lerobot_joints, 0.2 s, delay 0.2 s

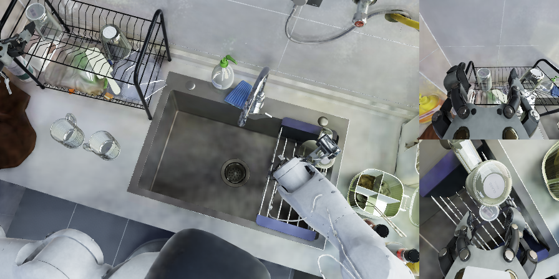R joints 24 -80 -53 -83 101 44 -19, 535 -150 35, 46 -19 -86, -38 -92 0, 74. L joints 119 -36 -154 -98 20 -14 -24, 404 681 410, 98 21 -2, 21 -98 0, 86. Camera 185 19 1173, 23 13 -96, 49 -87 0
{"right_j1.pos": 23.8, "right_j2.pos": -79.8, "right_j3.pos": -53.1, "right_j4.pos": -83.5, "right_j5.pos": 100.8, "right_j6.pos": 43.9, "right_j7.pos": -18.8, "right_grip.pos": 62, "left_j1.pos": 119.0, "left_j2.pos": -36.2, "left_j3.pos": -154.5, "left_j4.pos": -97.7, "left_j5.pos": 19.9, "left_j6.pos": -13.7, "left_j7.pos": -23.7, "left_grip.pos": 71}

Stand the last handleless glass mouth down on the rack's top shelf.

{"right_j1.pos": 22.6, "right_j2.pos": -83.7, "right_j3.pos": -57.8, "right_j4.pos": -80.3, "right_j5.pos": 102.9, "right_j6.pos": 39.7, "right_j7.pos": -17.5, "right_grip.pos": 62, "left_j1.pos": 119.0, "left_j2.pos": -36.2, "left_j3.pos": -154.5, "left_j4.pos": -97.7, "left_j5.pos": 19.9, "left_j6.pos": -13.7, "left_j7.pos": -23.7, "left_grip.pos": 72}
